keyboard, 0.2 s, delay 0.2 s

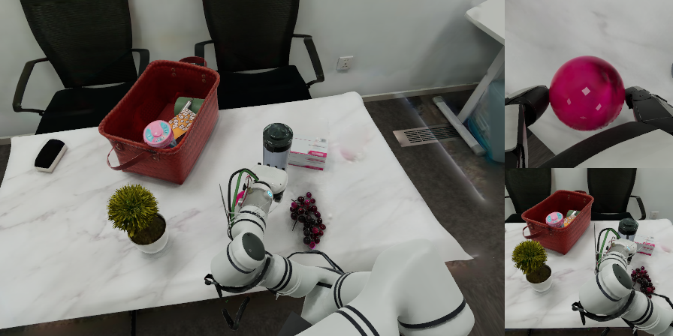R 0 740 459, -10 99 2, 50 3 87, 75, tips 46 38 153, 46 140 164, 17 89 88, 0 92 82, -18 95 79. Camera 849, 0 79 61, 100 0 0

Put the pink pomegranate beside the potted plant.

> a27 f23 s7 q4 x43
